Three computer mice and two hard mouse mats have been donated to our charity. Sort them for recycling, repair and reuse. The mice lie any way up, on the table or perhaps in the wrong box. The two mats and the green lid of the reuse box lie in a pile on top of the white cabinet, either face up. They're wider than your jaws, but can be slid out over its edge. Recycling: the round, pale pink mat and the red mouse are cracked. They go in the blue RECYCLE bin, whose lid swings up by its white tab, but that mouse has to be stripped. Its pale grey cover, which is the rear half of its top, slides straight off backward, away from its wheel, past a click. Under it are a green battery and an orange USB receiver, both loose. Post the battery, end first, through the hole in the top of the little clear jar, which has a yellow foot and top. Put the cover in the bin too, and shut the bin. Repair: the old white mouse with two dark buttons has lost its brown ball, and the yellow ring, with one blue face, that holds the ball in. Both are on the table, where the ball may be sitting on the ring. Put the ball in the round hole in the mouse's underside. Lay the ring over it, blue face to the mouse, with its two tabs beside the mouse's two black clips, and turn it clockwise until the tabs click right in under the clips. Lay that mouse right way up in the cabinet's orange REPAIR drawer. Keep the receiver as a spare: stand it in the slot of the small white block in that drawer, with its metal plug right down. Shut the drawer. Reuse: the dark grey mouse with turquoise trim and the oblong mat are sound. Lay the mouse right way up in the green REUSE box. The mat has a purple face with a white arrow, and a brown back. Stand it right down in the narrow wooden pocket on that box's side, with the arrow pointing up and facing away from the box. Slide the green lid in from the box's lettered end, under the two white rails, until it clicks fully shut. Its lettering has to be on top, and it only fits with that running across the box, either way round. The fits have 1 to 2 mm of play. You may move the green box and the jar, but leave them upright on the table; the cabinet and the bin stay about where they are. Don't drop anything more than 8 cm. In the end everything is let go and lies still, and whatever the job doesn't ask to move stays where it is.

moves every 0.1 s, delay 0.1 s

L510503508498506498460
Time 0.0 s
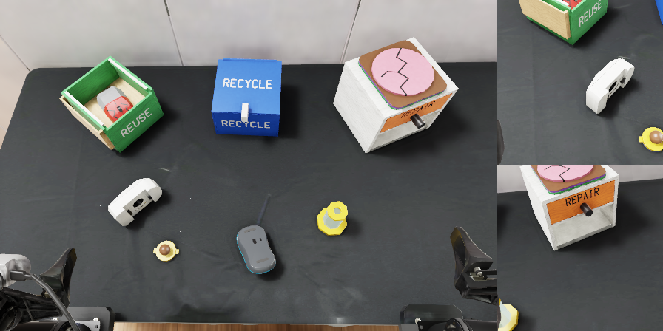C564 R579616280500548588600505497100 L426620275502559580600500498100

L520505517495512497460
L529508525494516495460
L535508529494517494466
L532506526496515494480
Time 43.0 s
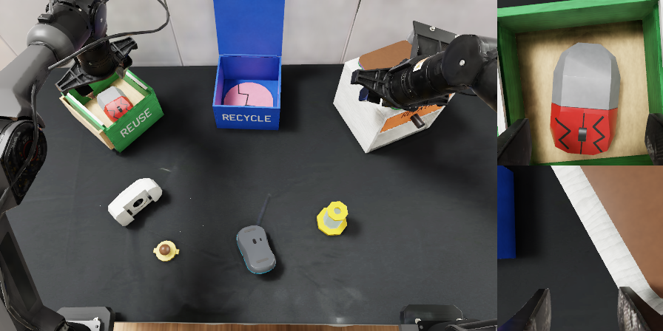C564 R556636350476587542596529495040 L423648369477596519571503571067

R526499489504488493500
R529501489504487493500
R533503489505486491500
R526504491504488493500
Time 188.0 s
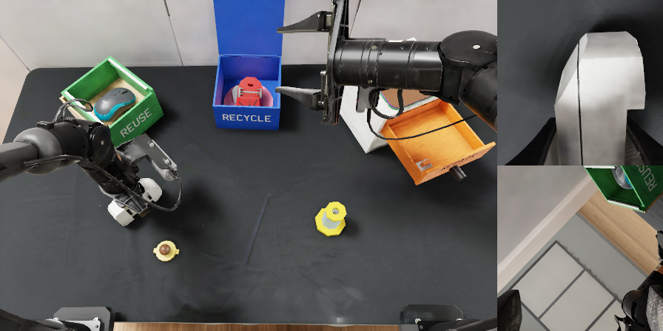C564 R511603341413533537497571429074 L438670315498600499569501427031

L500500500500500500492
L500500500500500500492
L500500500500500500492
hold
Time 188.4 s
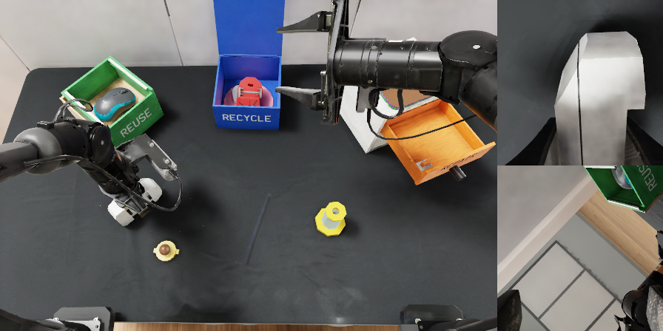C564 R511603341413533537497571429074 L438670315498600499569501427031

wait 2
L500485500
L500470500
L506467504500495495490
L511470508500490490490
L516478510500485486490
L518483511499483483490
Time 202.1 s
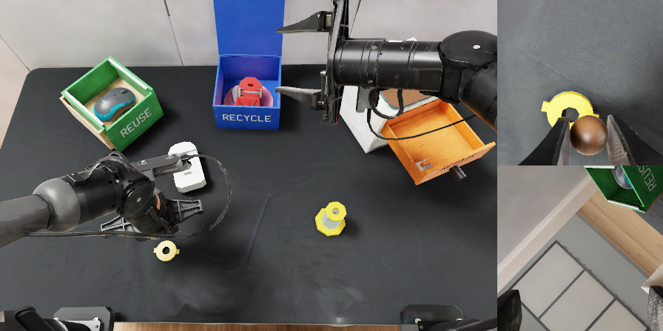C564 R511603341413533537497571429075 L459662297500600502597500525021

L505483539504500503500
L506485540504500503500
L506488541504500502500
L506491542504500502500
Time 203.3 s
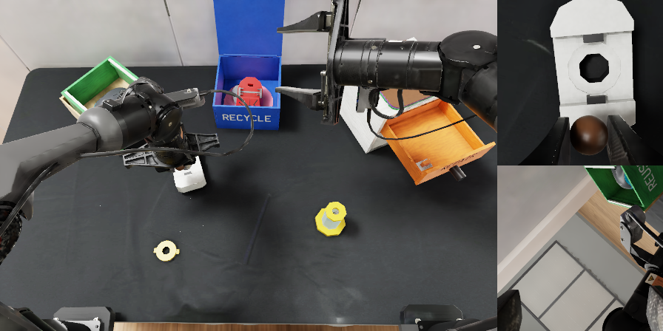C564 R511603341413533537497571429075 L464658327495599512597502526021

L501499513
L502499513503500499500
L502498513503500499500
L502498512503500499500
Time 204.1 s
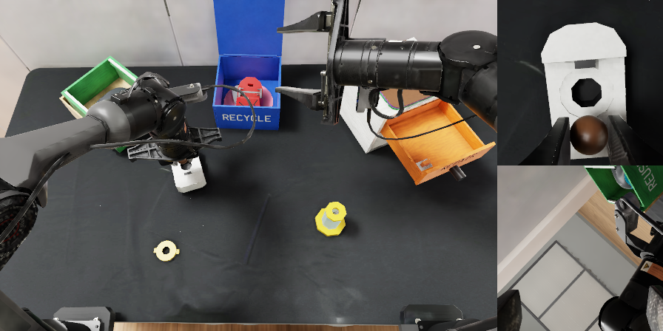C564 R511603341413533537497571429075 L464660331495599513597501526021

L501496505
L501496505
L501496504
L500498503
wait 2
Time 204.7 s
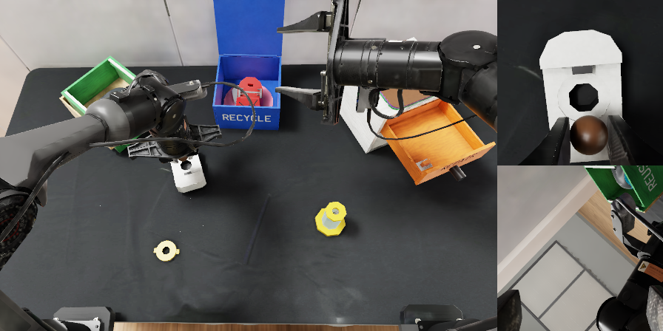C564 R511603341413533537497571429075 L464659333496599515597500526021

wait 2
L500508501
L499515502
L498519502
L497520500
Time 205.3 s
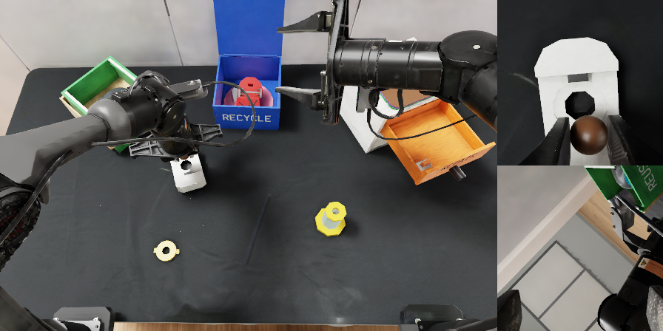C564 R511603341413533537497571429075 L465661334496599516597499526021

L497518498
L497516497
L498513497
L498513497
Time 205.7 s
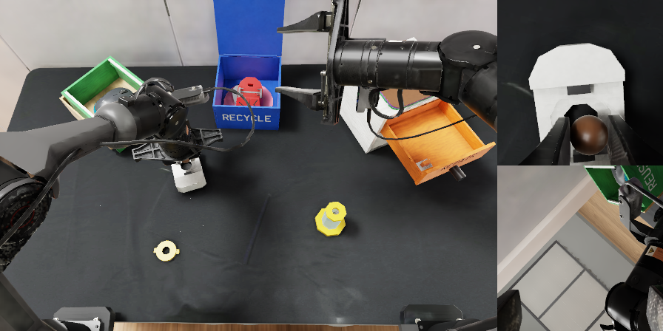C564 R511603341413533537497571429075 L464666335496599516597500525021

L498513497
L497513496
L497510495
L497507495
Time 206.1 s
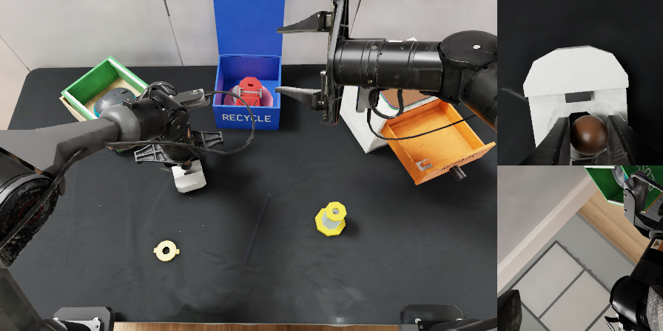C564 R511603341413533537497571429075 L465669335496599516597499525021

L498505496
L498505496
L498505496
L498503496
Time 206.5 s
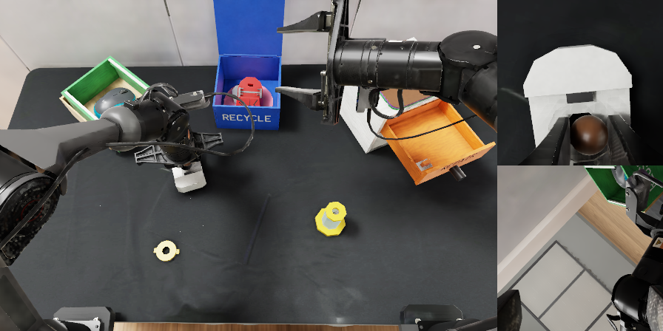C564 R511603341413533537497571429075 L464670334496599516597500525021

L499502498
hold
hold
L500500500500501501514
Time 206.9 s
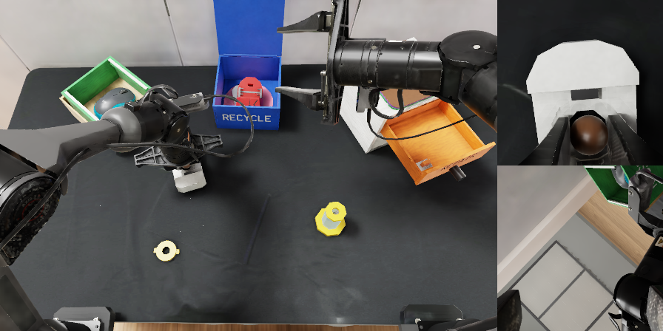C564 R511603341413533537497571429075 L464670334496599515597500526021

L500500500500501501511
L500500500500500500505
hold
hold
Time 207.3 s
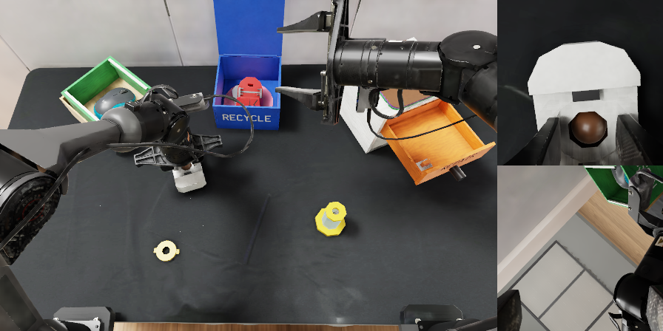C564 R511603341413533537497571429075 L464670334495599515597501525032

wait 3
L501490498
L501480497
L500470496
L501463496
L502472497
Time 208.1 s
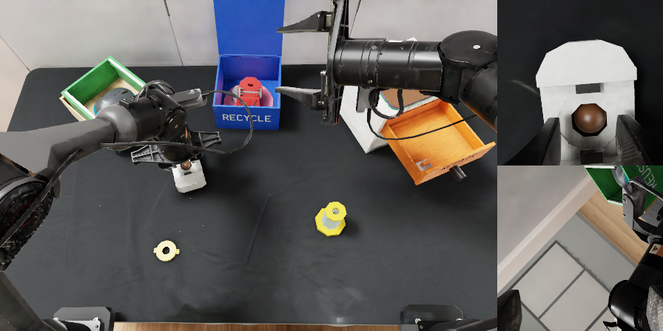C564 R511603341413533537497571429075 L463665334495599515596501526032

L502484497
L503492498
L503494498
L503494499
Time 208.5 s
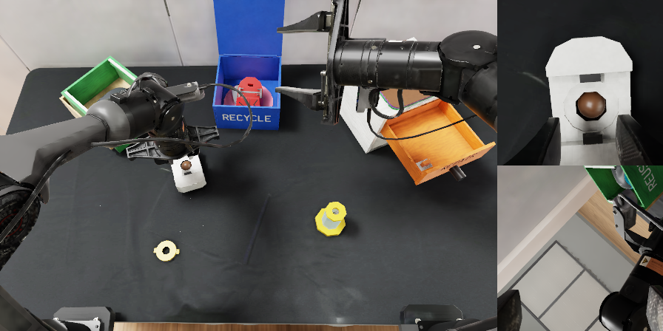C564 R511603341413533537497571429075 L463661333495599515596501527032

L503494499
L503495500
L502496500
L501498500
hold
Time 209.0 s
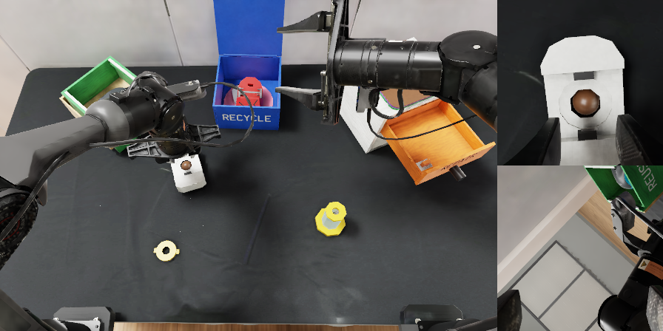C564 R511603341413533537497571429075 L464660333496599516597500526032

hold
hold
L497499489499494499521
L495498477497488498521
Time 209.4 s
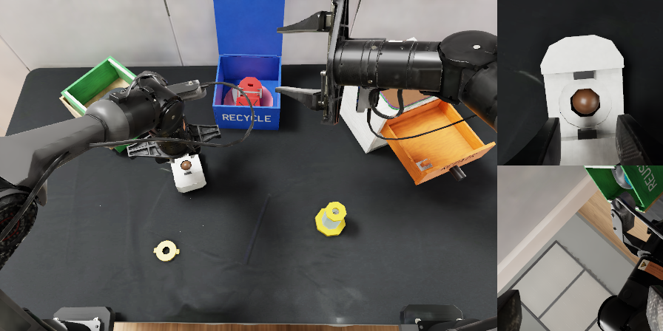C564 R511603341413533537497571429075 L464660333496599516597500526042

L493499465496481497510
L491501458494477497500
L490502455494475497500
L490502455494475497500
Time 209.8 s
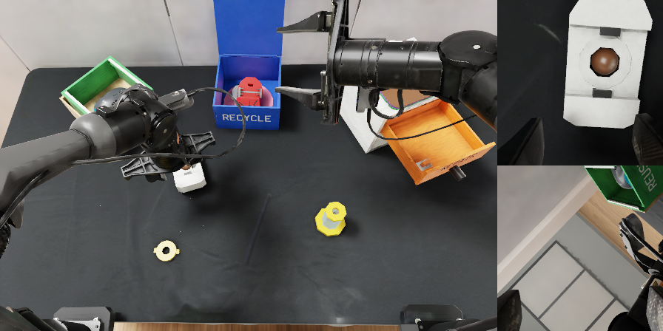C564 R511603341413533537497571429075 L463658323497599512590498544052

L490503455494475497500
L490503455495475497500
L490505455495474497500
L489507456494474497500
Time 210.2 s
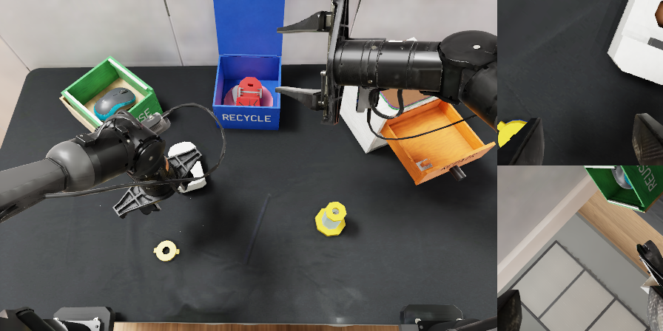C564 R511603341413533537497571429075 L460657309498600507575497566052

L490511457494475497500
L491514461495477498500
L494512473497483499500
L497516482498487499500
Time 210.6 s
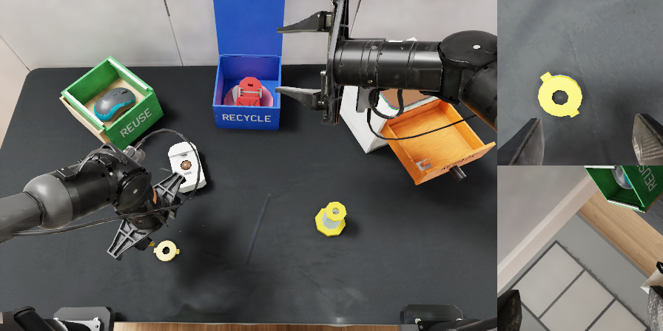C564 R511603341413533537497571429075 L457660293499600499553501585052

L498519488499491498500
L498520490499492499500
L498516493499495499500
L498516495499497500500
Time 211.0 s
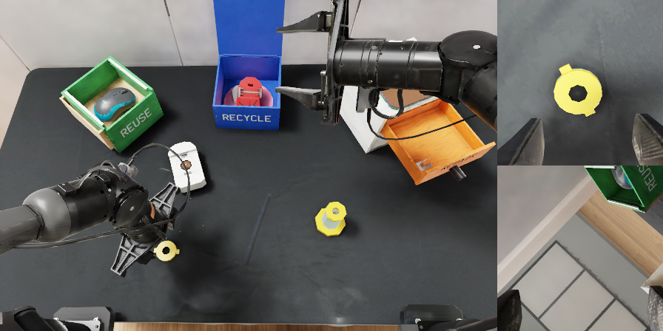C564 R511603341413533537497571429075 L457664291501600500546500589052

L498516496
L498516497
L498516497
L498515497
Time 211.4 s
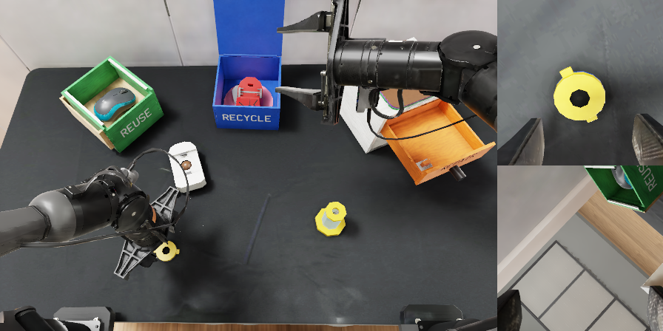C564 R511603341413533537497571429075 L457667291502600500546499589052

L498515497
L497514497
L497511497
L497508497
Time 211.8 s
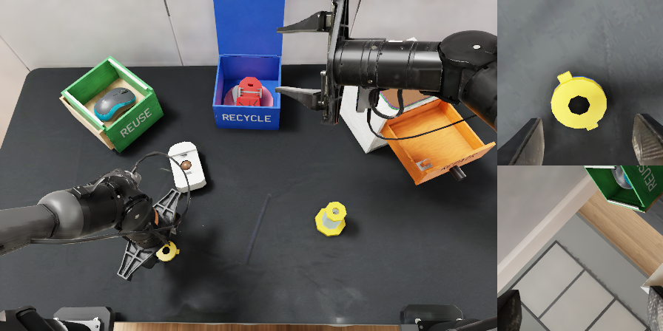C564 R511603341413533537497571429075 L457669291502600500546499589052

L497507497
L497507497
L497507497
L497506496
L497505497
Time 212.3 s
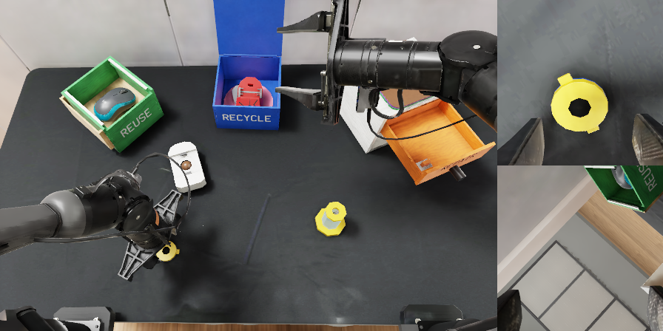C564 R511603341413533537497571429075 L457670290502600499546500589052

L498503498
hold
hold
hold
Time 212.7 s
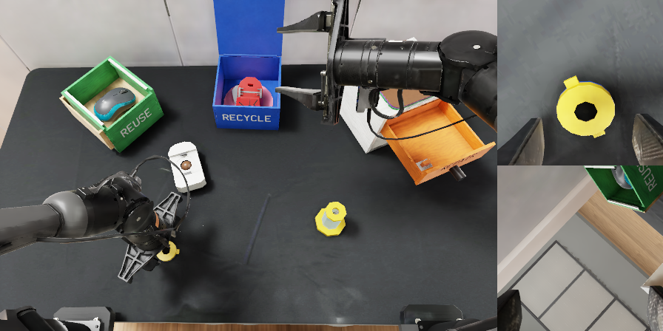C564 R511603341413533537497571429075 L456671290501600499545501589052

hold
L499504500
L499508500500499500500
L500507500
L500507500
L500507501
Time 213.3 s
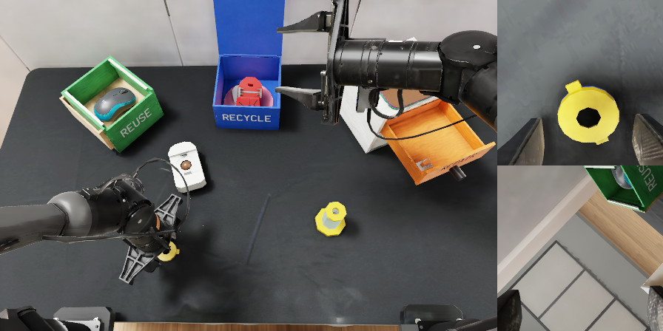C564 R511603341413533537497571429075 L456673289501600498544501590052

L500507501
L500507501
L500508501
L500507500
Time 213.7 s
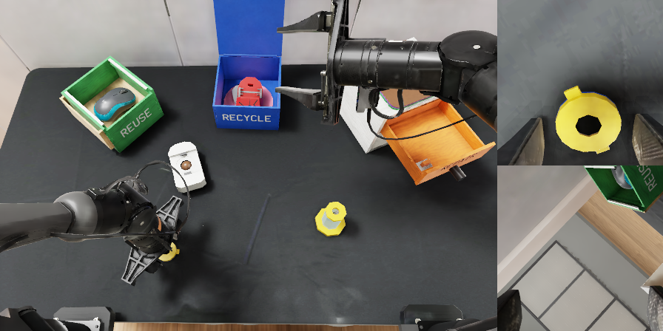C564 R511603341413533537497571429075 L456676289501600498544501590052

L500505500
L500502501
hold
hold
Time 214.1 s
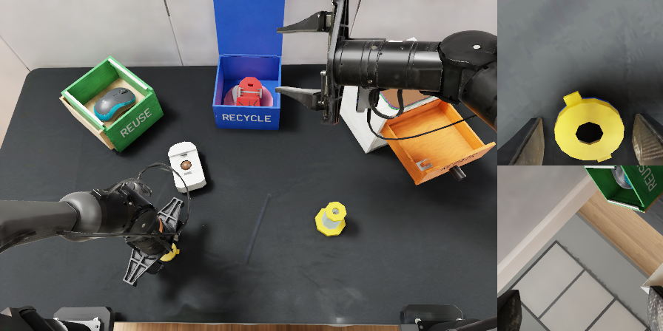C564 R511603341413533537497571429075 L456678289501600499544501590052

L500500500500500500495
L500500500500500500495
L500500500500500500490
L500500501500500500490
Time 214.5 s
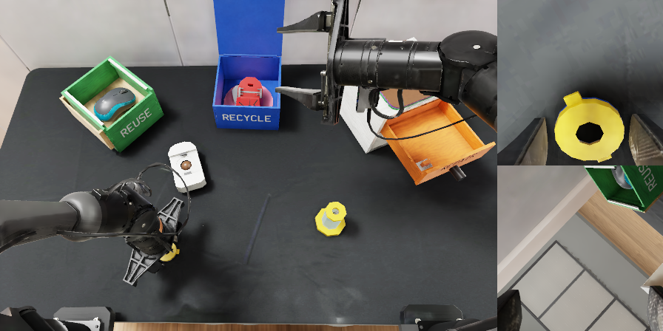C564 R511603341413533537497571429075 L456678289501600499544501590046

L500500501500500500490
L500499500500500500490
L500499500500500500490
L500500500500500500495
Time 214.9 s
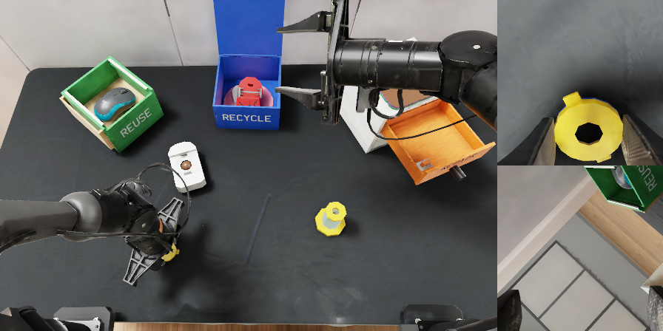C564 R511603341413533537497571429075 L456678289501600498544501590039

L500500501500500500495
L500499500500500500495
L500500500500500500505
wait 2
R493510497504499495500 L500495500500500500490
R486519494508499490500 L500491500
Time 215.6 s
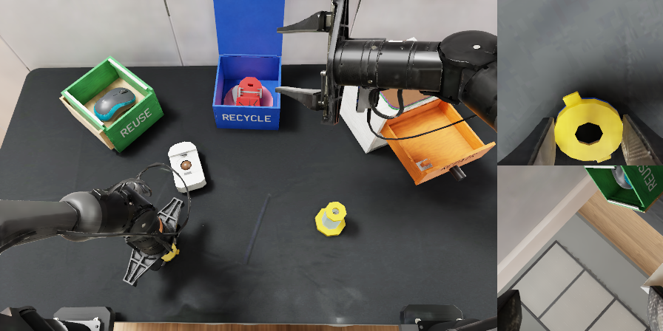C564 R511603341413533537497571429075 L456678289501600498544501590038

R479528491513499485500 L500485501
R478533491516499483500 L501481501
R478534491517499482500 L501471506500502501490
R479533491517499481500 L500463510500503501490
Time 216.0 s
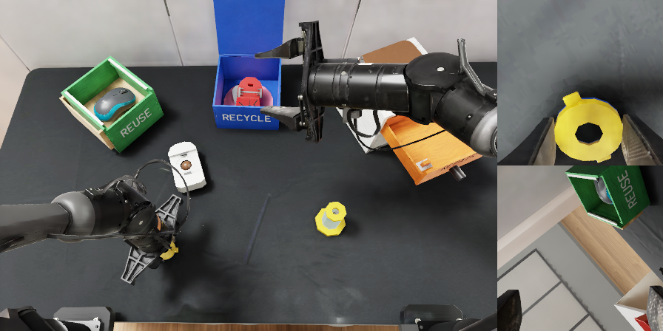C564 R503613336418542538513579441075 L457673290501600499544500590038

R487521496512500487500 L500471508500503501490
R490519497510500489500 L499476517500506502490
R490521497509500489500 L499478527500509503490
R488524495509499487500 L499476536500511503490
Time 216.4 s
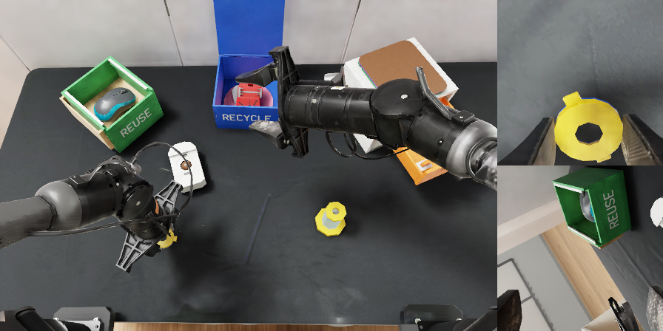C564 R498618333423547543524584451075 L457665294501600499547500588039

R492520498507500490500 L497484525499509503490
R492520498507499490500 L497488525499509503490
R491522496508499488500 L497489530498510503490
R489525494509499487500 L498487539499512502490
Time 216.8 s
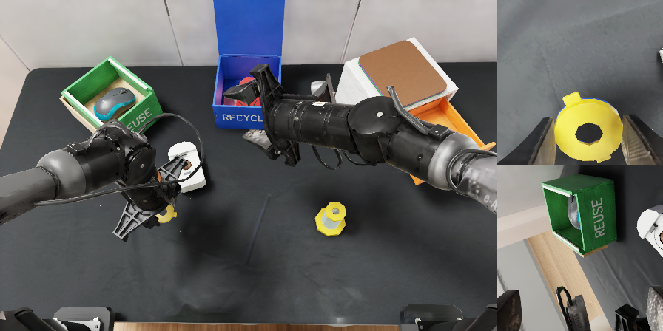C564 R494623331427551546534585459075 L458659306499600499557501582039

R493520496507499490500 L498490528499510502490
R494520497508499489500 L499493528499510501490
R493520497508499489500 L499494533499511501490
R490523495509499487500 L500493540499512500490
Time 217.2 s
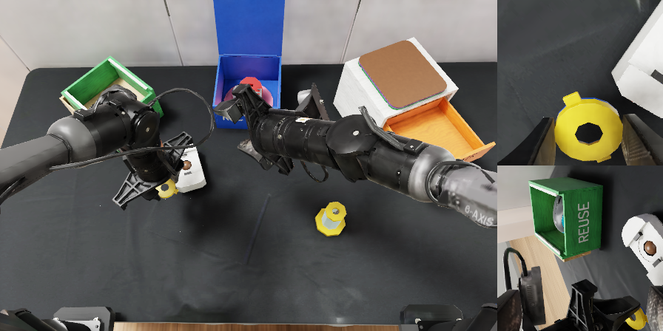C564 R491628329431554548543584467075 L458657316498600499565502576039

R494519497507499490500 L500494529499509500490
R494520496508499489500 L502499528499509499490
R493522495509498487500 L504504531500510498490
R492522494510498486500 L505505532500511498490
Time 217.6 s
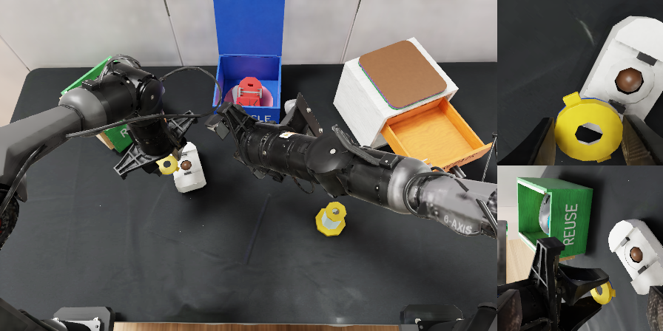C564 R488632327436557551552582474075 L458656328499600499573502568039

R491525493512497483500 L507511523500508498490
R490527492513497481500 L509516513500505498490
R489529491514497480500 L510520505
R489527491515496480500 L511521502
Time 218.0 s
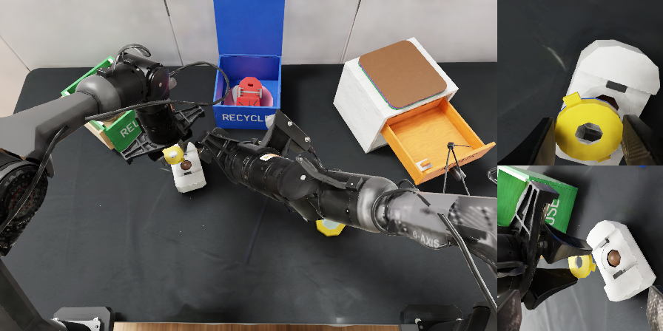C564 R484642322445562556568572488075 L460662334500600497578502562039

R488524493516496480500 L508513501
R488522494517496480500 L506507499
R489521494517496480500 L505502499
R490521494517496481500 L504500499
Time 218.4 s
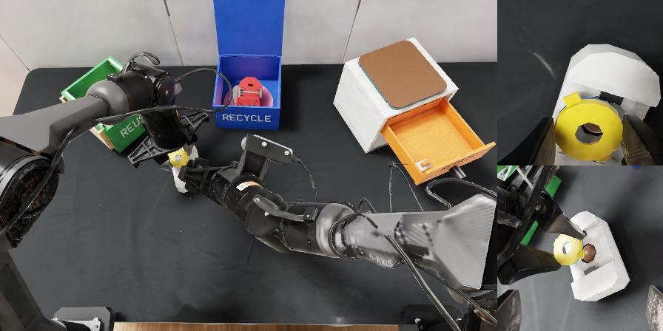C564 R480650318454563563583556504075 L461665335500600498579501561039

R490520494517497481500 L504500499
R490520495517497481500 L503500499
R490519496517496481500 L503500499
R490519497517496481500
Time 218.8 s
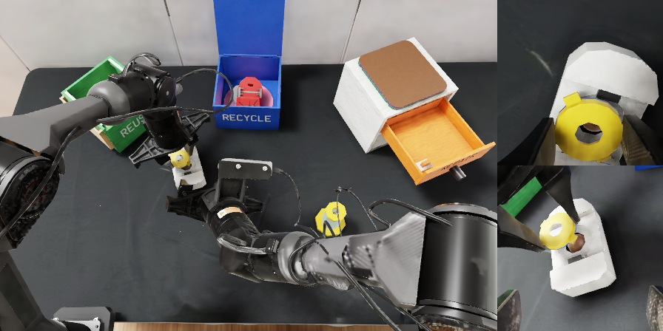C564 R477656315462560570591539515075 L461665334500600498579501561039

R490520499517496481500
R490519500517497482500
R494513501513498487500
R495509504510499490500
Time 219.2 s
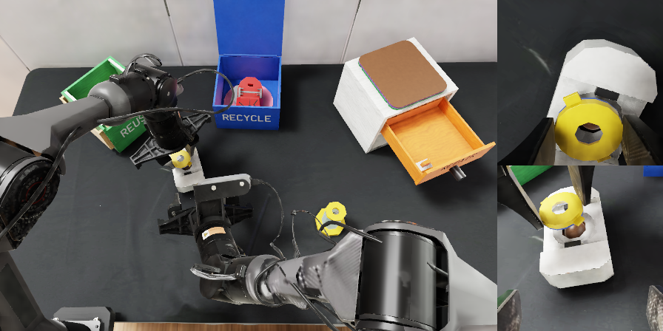C564 R473664314470555578595516526075 L462666334501600498579500562039

R495507507509499493500
R495507508508499494500
R496506507507499494500
R495505507507499494500
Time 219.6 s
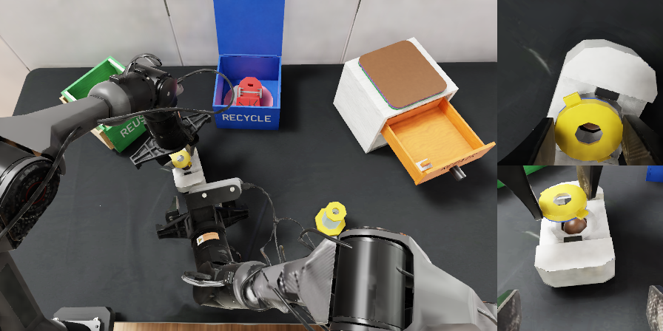C564 R472667315472552580596509527075 L462666334501600498579500562039

R495504507507499495500
R496504507507499495500
R496504506507499495500
R497501505505499497500
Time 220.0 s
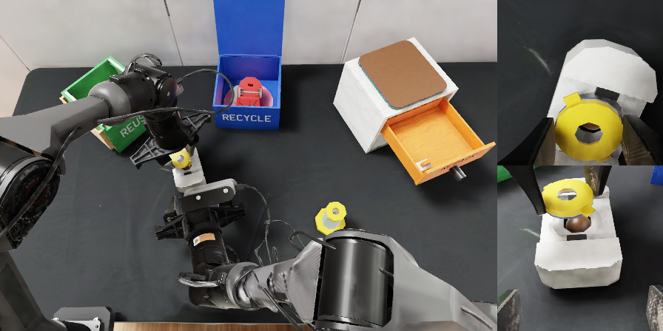C564 R470669316474550582596503529075 L462666334501600498579500562039

R498499503504499498500
R499497503504500499500
R499497503504500499500
R499497503503500499500
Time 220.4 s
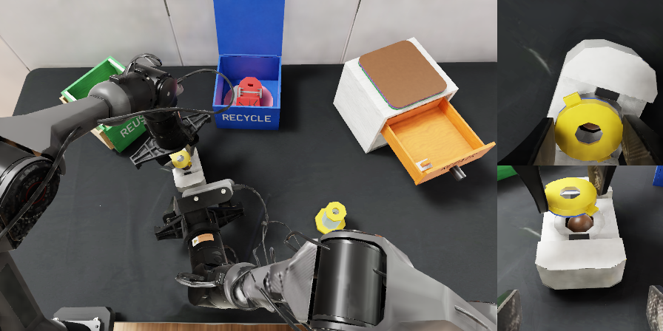C564 R470670317474550583596502529075 L462666334501600498579500562039

R500498502503500499500
R500498502
hold
hold
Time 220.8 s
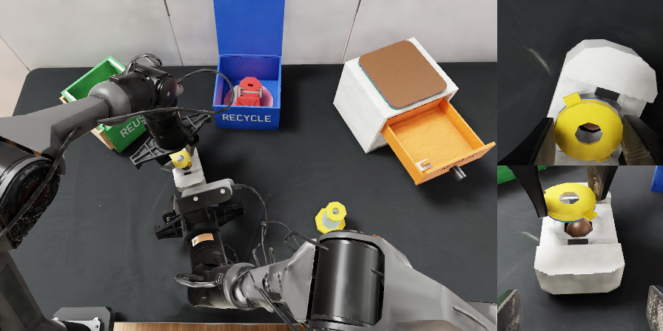C564 R470669317474548584596500529075 L462666334501600498579500562039

hold
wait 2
R496504506
R494507512
R494508515
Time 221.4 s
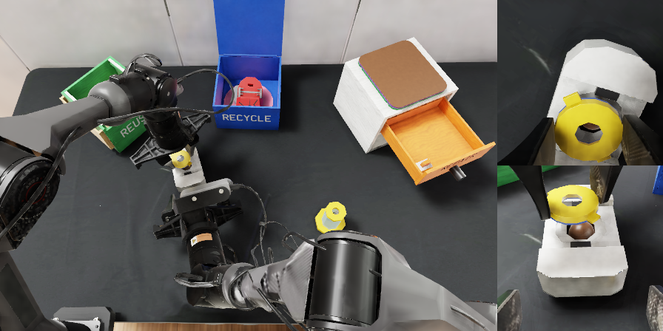C564 R469670318474547584595500530075 L462666334501600498579500562039

R496508515
R497508513499499499500
R497508510
R497507506
